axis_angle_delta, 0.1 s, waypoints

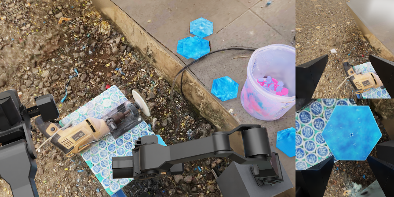R 140 21 26, 21 -9 -97, -29 -96 2, 65. L 349 306 278, 77 0 -64, 1 -100 0, 86. Camera -95 119 1151, 37 -14 -92, -35 -94 0

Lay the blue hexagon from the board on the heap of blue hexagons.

right position: 0.0 0.0 1.0; rotation: 0.96 -0.22 0.19 1.4; gripper: 2.4
